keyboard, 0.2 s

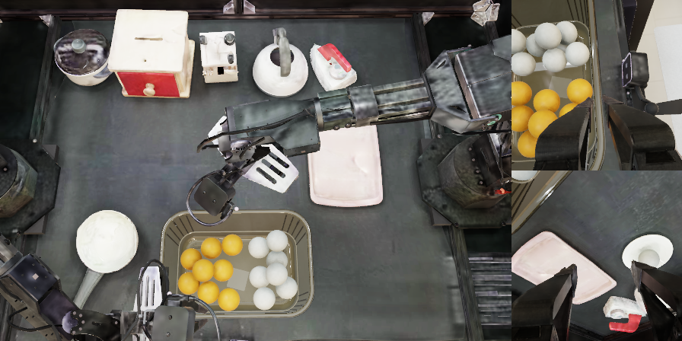R 23 715 280, 16 98 13, -76 4 64, 48. L -77 741 34, 70 71 8, 2 9 -100, 7. Camera 867, 1 93 35, 100 -1 0

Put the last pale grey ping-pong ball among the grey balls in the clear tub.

R> a6 f22 w50 e6 j1 L> x7
